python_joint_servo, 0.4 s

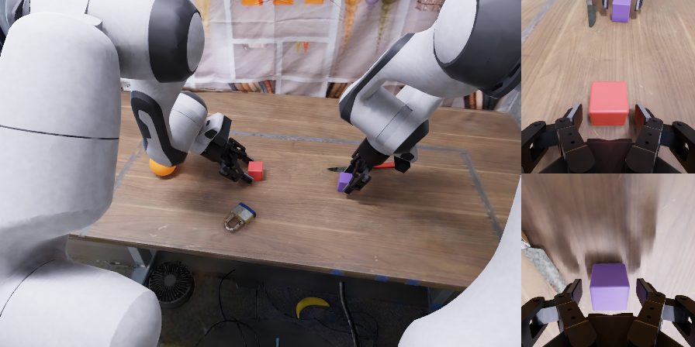R joints 3 29 3 -123 39 150 21, 560 -155 32, 3 34 -94, -100 8 0, 64. L joints -7 39 10 -114 -75 121 102, 569 126 24, 6 -76 -65, -100 -8 0, 62. Camera -117 -2 703, 70 10 -70, 14 -99 0
right.servo_j([0.052, 0.510, 0.050, -2.146, 0.678, 2.614, 0.366])
right.gripper.move(0.064)
left.servo_j([-0.124, 0.672, 0.176, -1.998, -1.316, 2.111, 1.777])
left.gripper.move(0.062)

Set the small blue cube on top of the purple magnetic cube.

right.servo_j([0.070, 0.409, 0.022, -2.179, 0.633, 2.554, 0.428])
right.gripper.move(0.072)
left.servo_j([-0.206, 0.533, 0.229, -2.068, -1.159, 2.238, 1.607])
left.gripper.move(0.072)
